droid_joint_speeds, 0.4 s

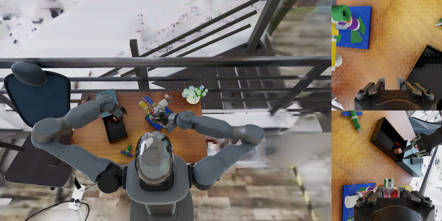R joints 16 36 -50 130 -3 -24 -43, 415 26 227, 42 60 -68, 51 47 72, 29. L joints 113 35 -65 -105 -13 -4 47, 480 242 127, 20 -19 -96, -71 64 -28, 26. Camera -157 -35 1370, 48 -1 -88, -2 -100 0

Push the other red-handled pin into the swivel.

[0.00, 0.00, 0.00, 0.00, 0.00, 0.00, 0.00, 0.72, -0.02, -0.04, 0.12, 0.04, 0.43, -0.17, 0.07, 0.74]
